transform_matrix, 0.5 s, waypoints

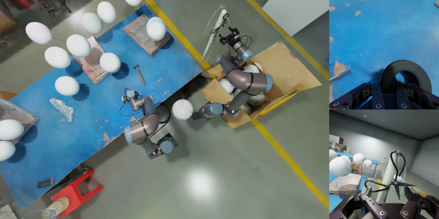R 488 -724 459, 98 -14 -16, -10 -96 25, 87. L 611 325 84, 13 24 -96, 88 -48 0, 33. Camera 134 157 1486, 12 -5 -99, -61 -79 -4
right matrix: 0.186 -0.102 0.977 0.488 0.229 -0.963 -0.144 -0.724 0.956 0.250 -0.156 0.459; gripper: 0.087
left matrix: 0.460 0.878 0.130 0.611 0.845 -0.478 0.239 0.325 0.272 0.000 -0.962 0.084; gripper: 0.033

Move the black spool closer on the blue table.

right matrix: 0.186 -0.102 0.977 0.488 0.230 -0.962 -0.145 -0.724 0.955 0.252 -0.155 0.459; gripper: 0.088
left matrix: 0.553 0.818 0.156 0.565 0.787 -0.575 0.224 0.219 0.273 -0.001 -0.962 0.082; gripper: 0.000
